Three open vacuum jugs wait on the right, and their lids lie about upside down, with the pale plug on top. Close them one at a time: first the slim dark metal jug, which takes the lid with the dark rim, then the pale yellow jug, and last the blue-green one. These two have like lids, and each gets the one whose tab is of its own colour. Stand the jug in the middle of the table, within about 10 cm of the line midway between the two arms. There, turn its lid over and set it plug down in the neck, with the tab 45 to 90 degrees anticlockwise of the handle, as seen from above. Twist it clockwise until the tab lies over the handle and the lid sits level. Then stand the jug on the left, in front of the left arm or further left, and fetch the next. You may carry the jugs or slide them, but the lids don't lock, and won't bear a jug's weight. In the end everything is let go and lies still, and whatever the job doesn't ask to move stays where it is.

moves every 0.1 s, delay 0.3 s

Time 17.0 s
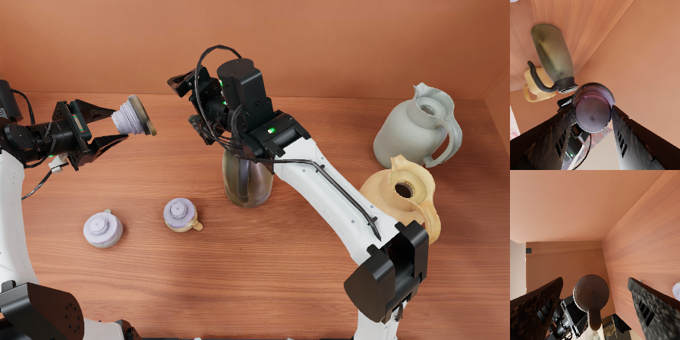C560 R459627364418528549521596481093 L435629348565545561452462579048

R487493482499484507500
R491493486500488505500
R493494489501490504500
R493496490501491503500
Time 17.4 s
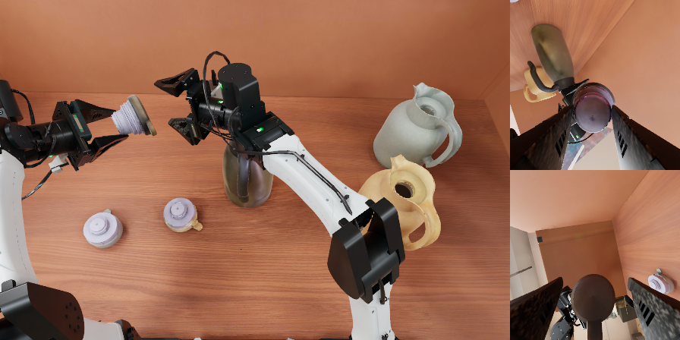C560 R453629363408519534511597477093 L435629348565545561452462579048

R494497491502492502500
R494498492501493502500
R496498494501495501500
R497497496501497501500
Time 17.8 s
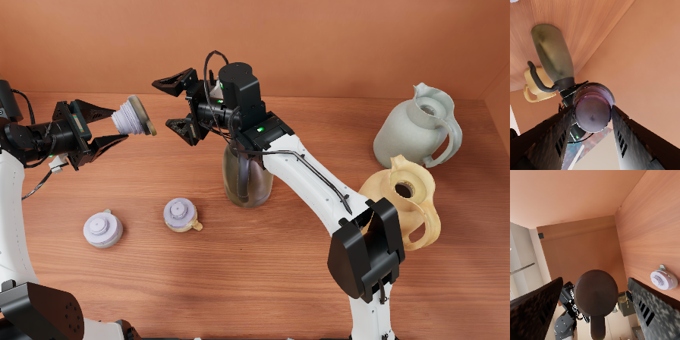C560 R452629361406517530510597477093 L435629348565545561452462579048

R498496498
R499496499
R499496500
R499497501
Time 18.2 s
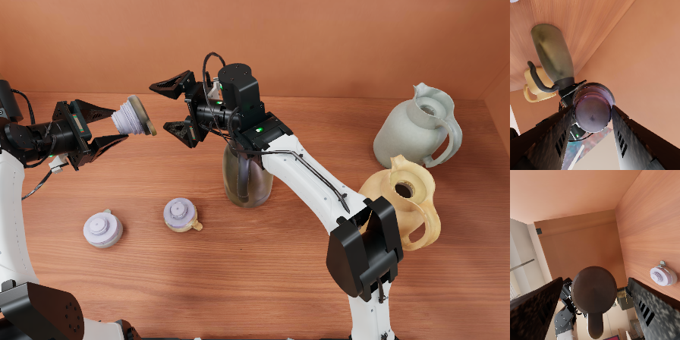C560 R451629360405516526510597477093 L435629348565545561452462579048

R499497501
R499497501
R500496500
R500495500
R500496500
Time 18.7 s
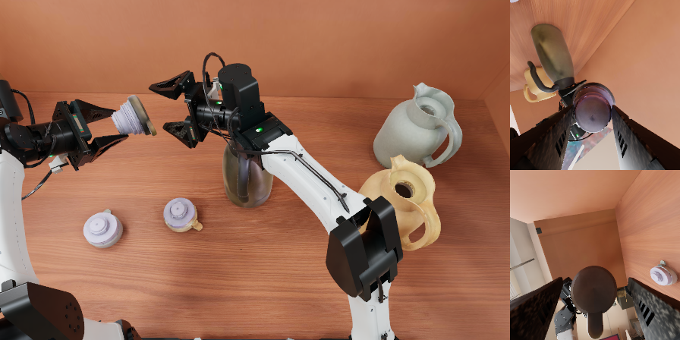C560 R451629360405516525510597477093 L435629348565545561452462579048

R500496500
R500498500
hold
hold
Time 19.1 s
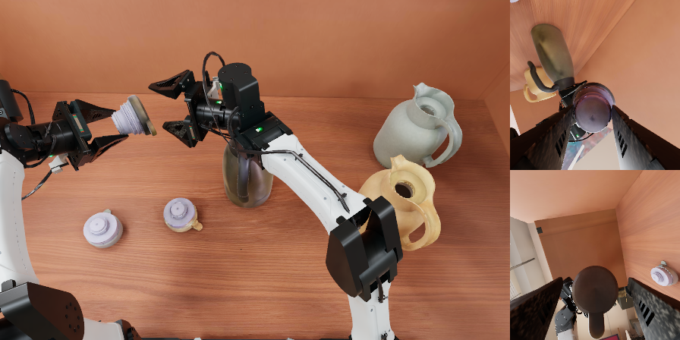C560 R451628360405515526510597478093 L435629348565545561452462579048

R498499498
R495498496501499500500
R490498492
R487498489501499501500
R484500486
R485502487500499500500
R490505491
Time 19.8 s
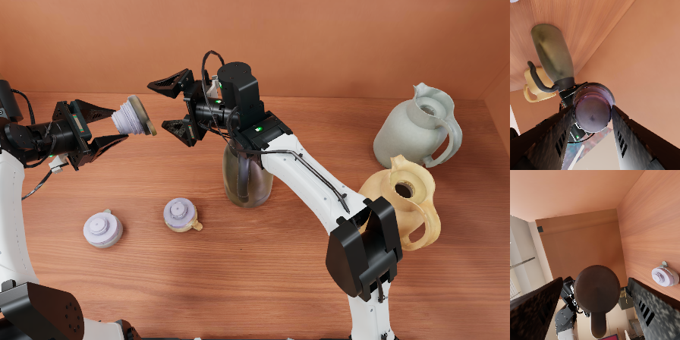C560 R449627359404514525509597479093 L435629348565545561452462579048

R494505495
R497505498
R499505499
R499505500
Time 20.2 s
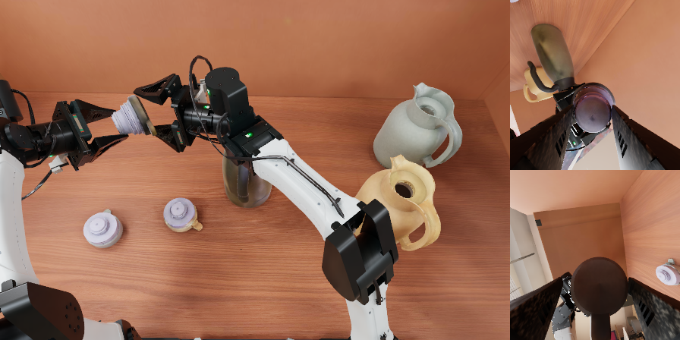C560 R445626355404513523509598481093 L435629348565545561452462579048

R499505500
R499505500
R500505500
R500505499
R500505499
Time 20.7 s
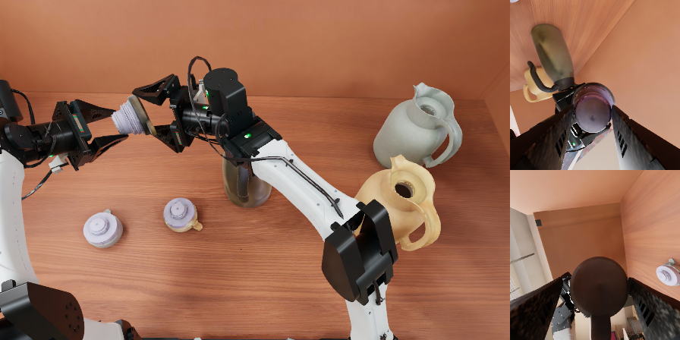C560 R445626355404513524509598481093 L435629348565545561452462579048

R500504499
R500504499
R500503499
R501502499
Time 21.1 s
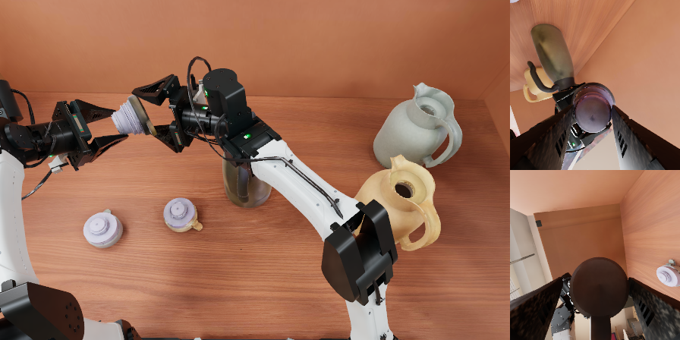C560 R445627355404514524509598481093 L435629348565545561452462579048

hold
hold
hold
R500498499
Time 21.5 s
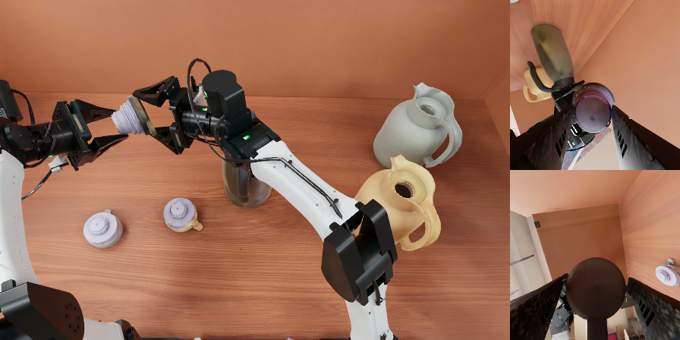C560 R445628355404514524510597480093 L435629348565545561452462579048

hold
R500498500
R500498499
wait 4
R501498500
hold
R501498500500500500463
R501498500500500500463
R501499500500499500474
R501499500500499500474
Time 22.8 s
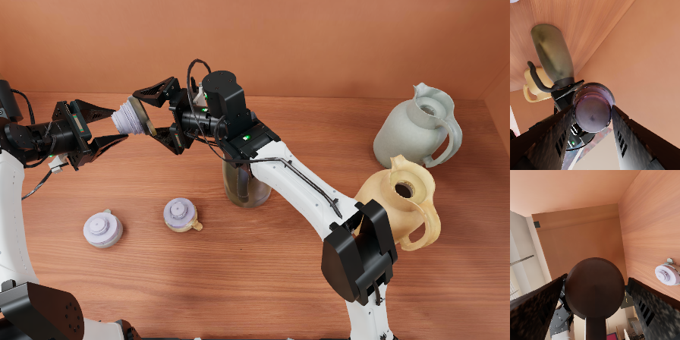C560 R445628355404514524509597480082 L435629348565545561452462579048

R500499499500499500474
hold
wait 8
L500500500500500500517
L500499499500500500517
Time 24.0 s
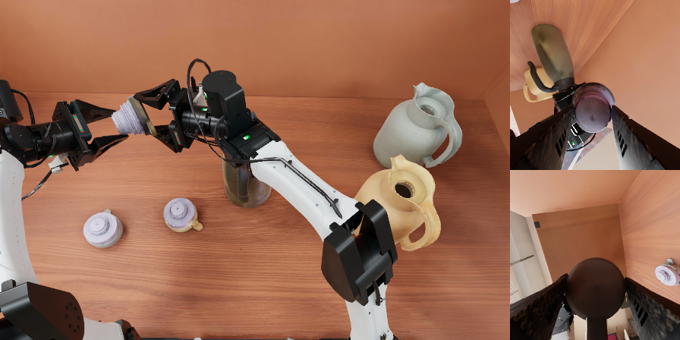C560 R445628355404515524510597480082 L435629348565545561452462579048

R500498500 L495496495500500501513
R501497502 L491494490
R507496507504502499490 L490493486504504504500
R512495512507504497490 L492494486509508507500
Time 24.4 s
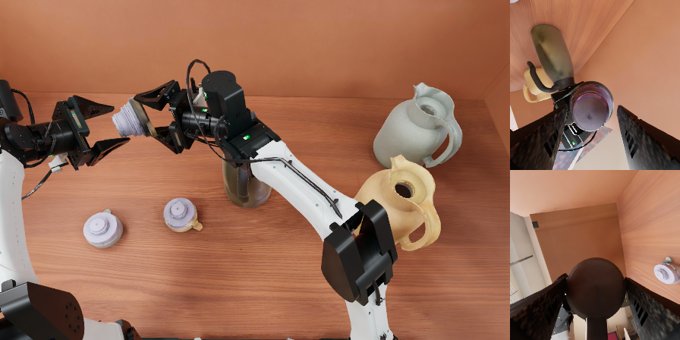C560 R445629354404516523511597479082 L435628348565545561452462579064

R523490519516506490490 L502498491518516515500
R533483527525508485490 L511503495525521521500
R543473530537508479490 L521508499531526526500
R548467528546507474490 L527514500534529528500
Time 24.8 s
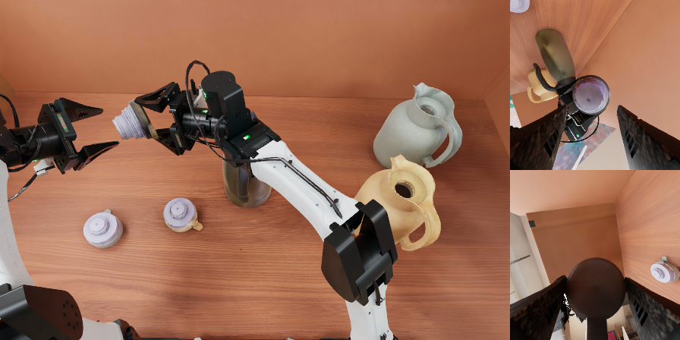C560 R446631355405521523516596479082 L431626344564546562458453578064

R553464520550502469490 L534517498536531530500
R556461514551498465490 L535515497538531530500
R560462507550493462490 L536514495539530531500
R562466504548489460490 L536515495539530530500
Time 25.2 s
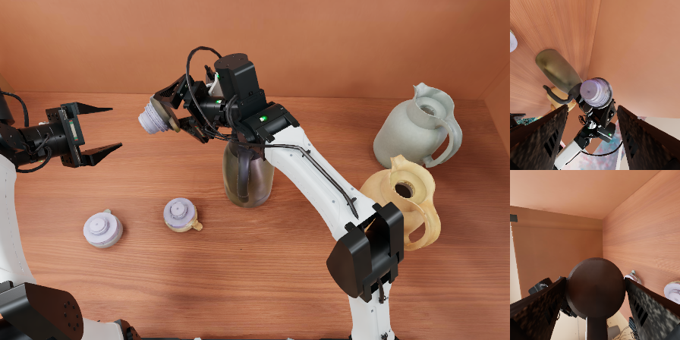C560 R459630361414539533542590505082 L436629347567543560494423563064

R562473500545486458490 L535517494539529530500
R561477498543483457490 L533518495540528530500
R555485498537483460490 L532519494540527531500
R550491499533484463490 L532519494541527531500
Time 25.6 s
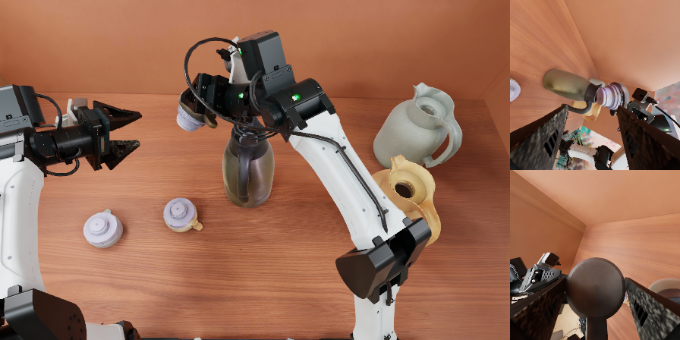C560 R477624359428557541570559541082 L446632348572540556534409521064

R538501502525488471490 L531520494542526531500
R530511503518492478490 L530521494542525531500
R521522504510497485490 L530522494542524530500
R514526506505500491490 L530522494543524530500
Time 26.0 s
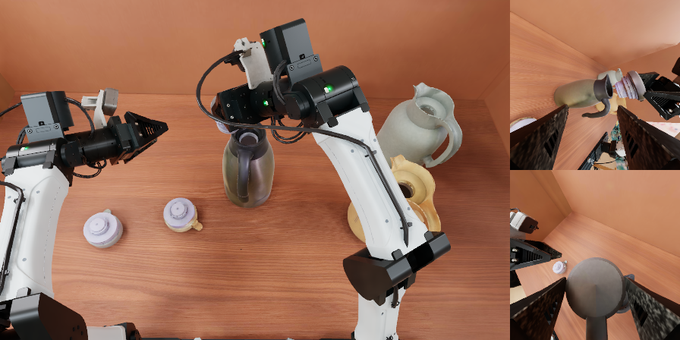C560 R491621356442566548573516567082 L456636349576537553558425470064

R511521506503501494490 L527521493540522528500
R510514504502502496490 L525520493537520526500
R510505504502503498490 L519516493529515521500
R510500503503503499490 L514514493522511516500
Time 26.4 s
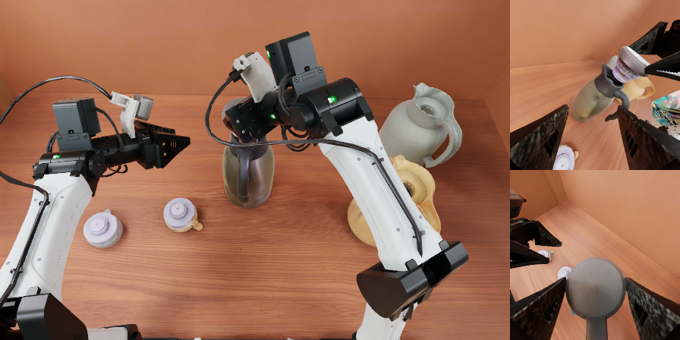C560 R494629356446569548570504571082 L465641350579535550561465429064

R510498504503503499490 L509512493513506511500
R510499504502503499490 L506510492506503507500
R509500504502503498490 L504508492502501504500
R509500504502503498490 L504507492501501503500
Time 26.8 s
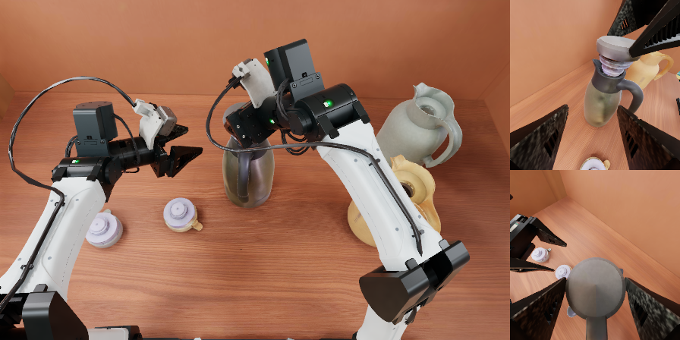C560 R494630356447569549570503572082 L469643350580535549554496416064

R507500503501503499490 L504506492
R505500503 L504507492
R503500502 L503505494
L502503497
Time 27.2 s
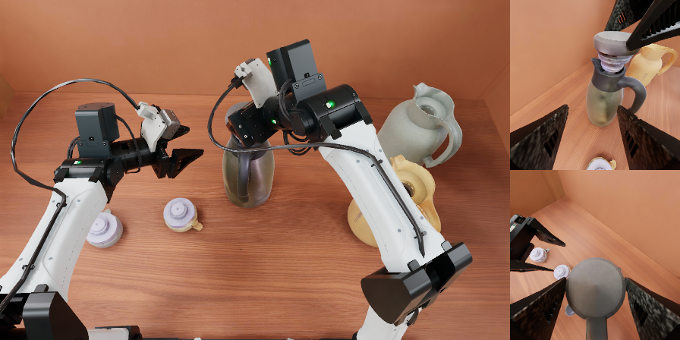C560 R495630356448569550571502571082 L470644350579536549553500415064

L501502499
L500502499
L500502499
hold
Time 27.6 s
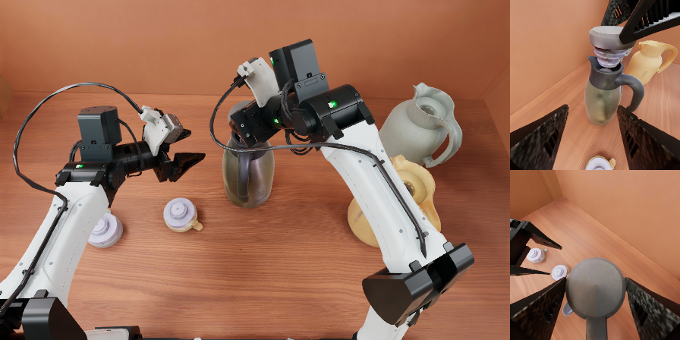C560 R496630357449569551571501570082 L470645348579537549553501415064

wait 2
R500501500
R500502500
R501504500
R501506500
R501507500
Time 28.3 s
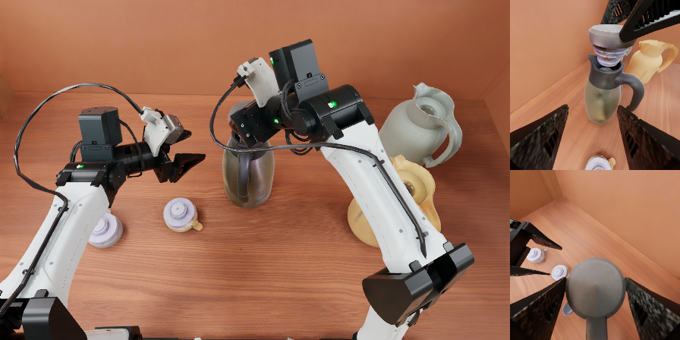C560 R496630357449569551572501570082 L470645348579537549553500415064

R501508500
R501506500
R501506500
R500506500
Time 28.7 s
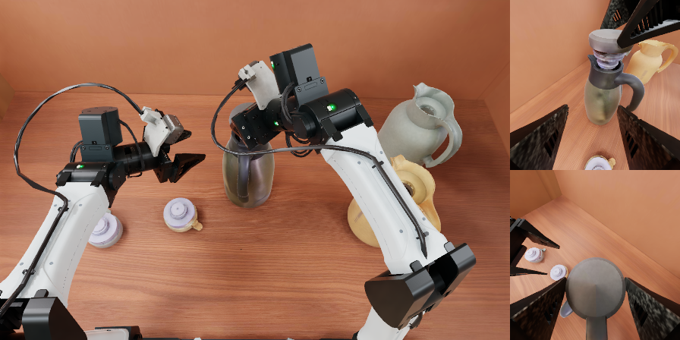C560 R497633357449569551572501570082 L470645348579537549553500415064

R500506499
R500507499
R499507499
R499506499
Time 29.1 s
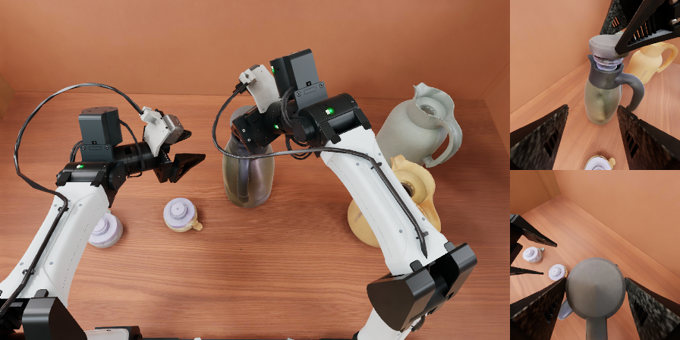C560 R497635357449569551572501569082 L470645348579537549553500415064

R499506499
R499507499
R499506499
R500506499
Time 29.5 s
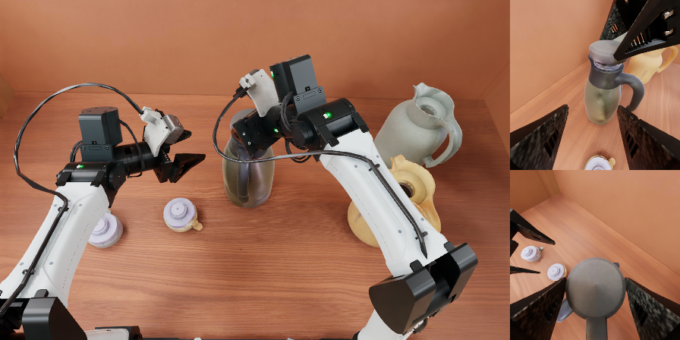C560 R497637357449569551572501569082 L470645348579537549553500415064

R499507499
R499506499
R500506499
R499507499
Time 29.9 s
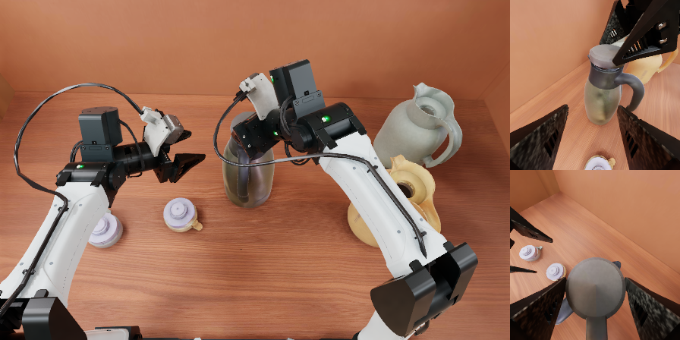C560 R497640357449569551572501569082 L470645348579537549553500415064

R499506499
R499508499
R499511499
R499512499
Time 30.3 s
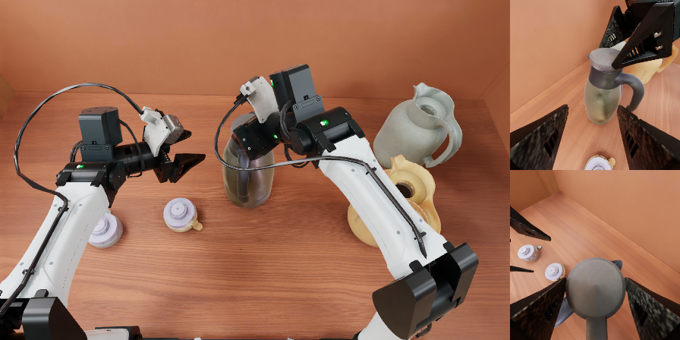C560 R497641357449568552572501569082 L470645348579537549553500415064

R499513499
R499513499
R499513499
R499513499
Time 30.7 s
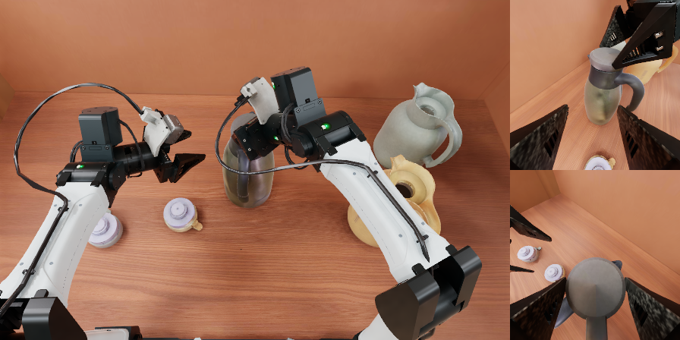C560 R497641357448567553572500569082 L470645348579537549553500415064

R499513499
R499513499
R500500500500500500490
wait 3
R500500500500502500490
R500500500500505500490
R500501500499511500490
R501501500499518500490
R502501501498525500490
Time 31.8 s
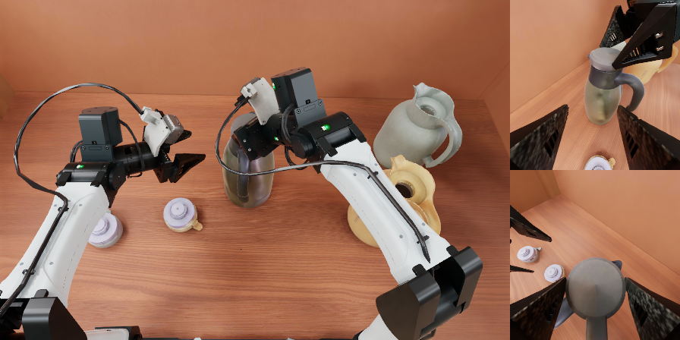C560 R497641357448567554572501569082 L470645348579537549553500415064

R503501502498529500490
R503500502498531500490
R504500503498533500490
R505499505499534500490
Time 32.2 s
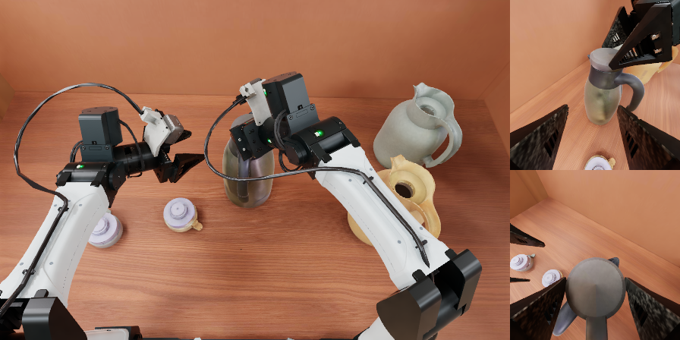C560 R497641357459567562584501554082 L470645348579537549553500415064

R503500506499535501490
R503500506500535501490
R503499506501535501490
R502499506502532501490
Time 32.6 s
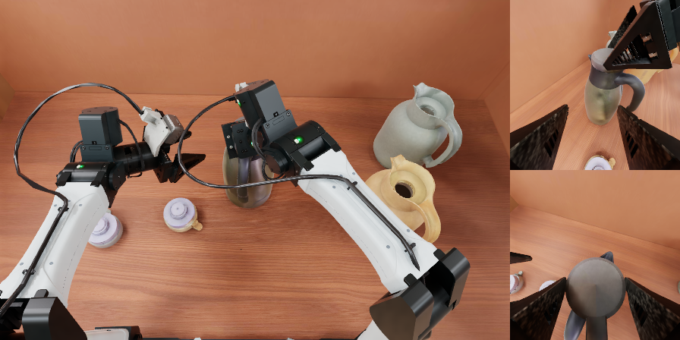C560 R497641357481569569597501526082 L470645348579537549553500415064

R502499506503530501490
R501500506503523502490
R501500506503518502490
R500500505503511501490
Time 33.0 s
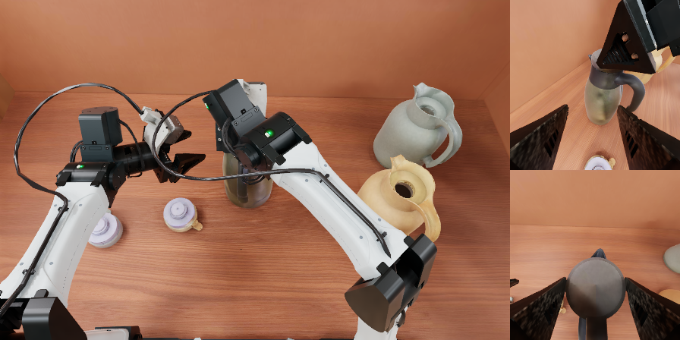C560 R498641357504571570600500495082 L470645348579537549553500415064

R498500505503507500490
R499500504502504500490
R498501503
R497501503
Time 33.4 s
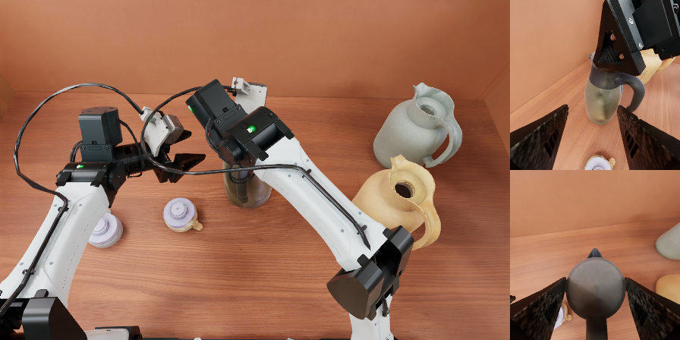C560 R498641357512570570598501483082 L470645348579537549553500415064

R497501503
R497501503
R497501502
R498501501
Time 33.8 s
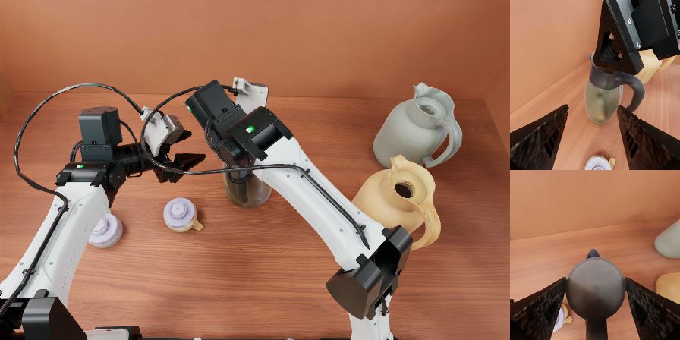C560 R498641357513570571598501481082 L470645348579537549553500415064

R498501501
hold
hold
hold
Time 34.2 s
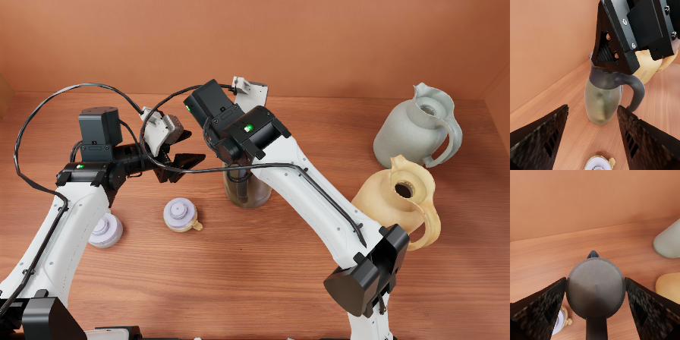C560 R498641357514569571598501480082 L470645348579537549553500415064

hold
R499501500500500500514 L499498498498499501500
R499501500500500500512 L499496496496498503500
R499496499499500500510 L498489492493495508500
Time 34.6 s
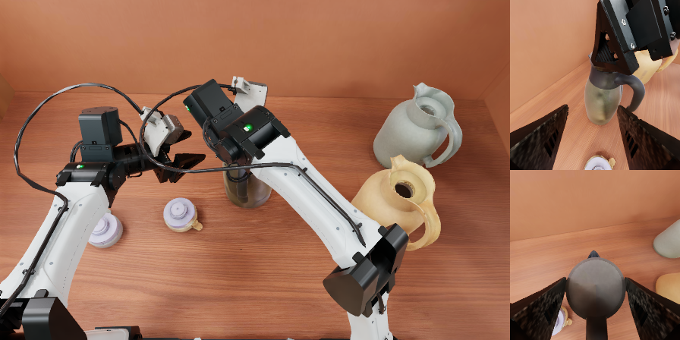C560 R498641358514569571598501480082 L470645348579537549553500415064

R500488497 L497478491492492513500
R503475501502501504500 L497468489491489519500
R506470505503502507500 L496467489489487524500
R516472519503504512500 L499473488487486527500
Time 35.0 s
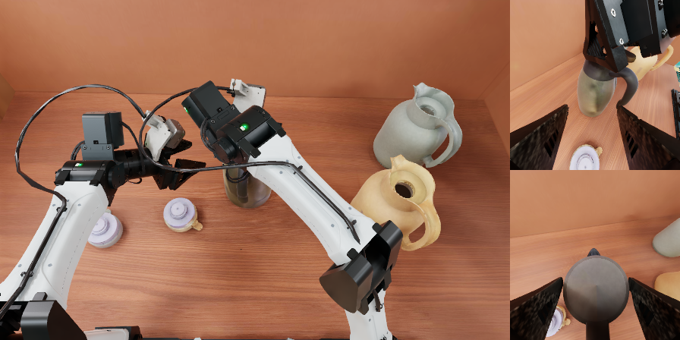C560 R498643358516571569598498480093 L471648342576549543555486417064

R529478532502506517500 L500479490485484528500
R548486532497503516500 L506490492486478528500
R555490524494499515500 L510497494488473528500
R556493495489489508500 L518499501494464523500
